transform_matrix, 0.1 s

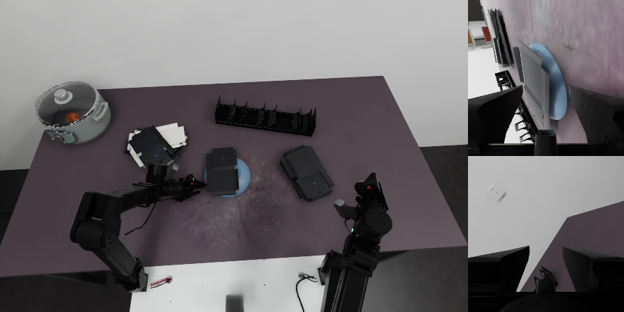R 224 -433 275, 88 -47 -5, -34 -55 -76, 44. L 312 117 55, 20 -83 -53, -4 53 -85, 61. Camera -97 -3 986, 51 -1 -86, -3 -100 -1
right matrix: -0.328 -0.340 0.881 0.224 -0.691 -0.549 -0.469 -0.433 0.644 -0.763 -0.055 0.275; gripper: 0.044
left matrix: -0.979 -0.044 0.199 0.312 -0.191 0.528 -0.827 0.117 -0.069 -0.848 -0.525 0.055; gripper: 0.061

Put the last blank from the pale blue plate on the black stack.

left matrix: -0.982 -0.048 0.182 0.311 -0.180 0.518 -0.836 0.113 -0.054 -0.854 -0.518 0.052; gripper: 0.060
